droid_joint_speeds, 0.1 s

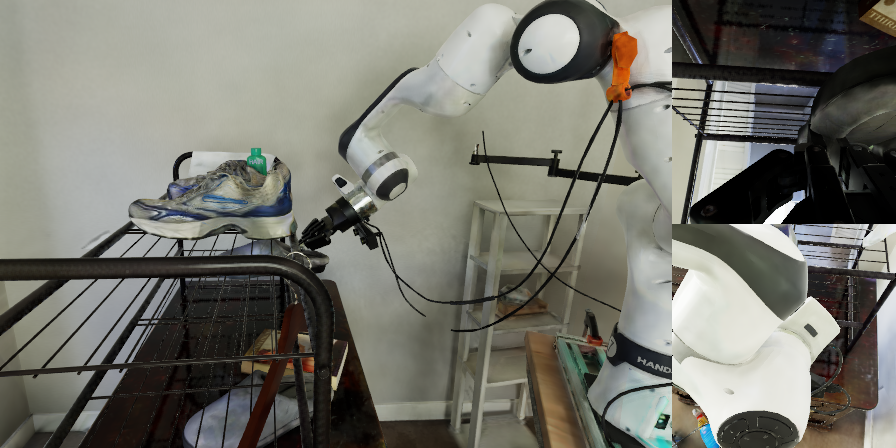R joints 14 28 -33 -115 100 134 -127, 691 -99 201, 67 41 -62, -56 83 -5, 11. Camera 301 677 512, 34 -90 -27, -93 -36 5

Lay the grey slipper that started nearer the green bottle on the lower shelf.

[0.07, 0.16, 0.04, 0.23, 0.01, 0.10, 0.15, 1.00]
